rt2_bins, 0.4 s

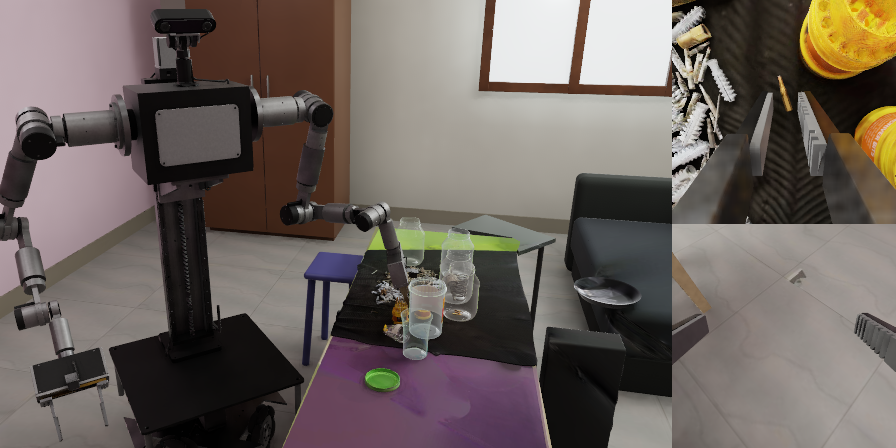R 393 -394 -48, 77 2 -64, 1 -100 -1, 92. L 375 538 22, 15 24 -96, 84 -55 0, 16. Base. Camera 1653 -445 860, -82 47 -34, 50 87 0

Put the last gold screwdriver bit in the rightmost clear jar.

0 128 128 128 128 128 128 0 128 130 126 128 129 128 209 128 128 128
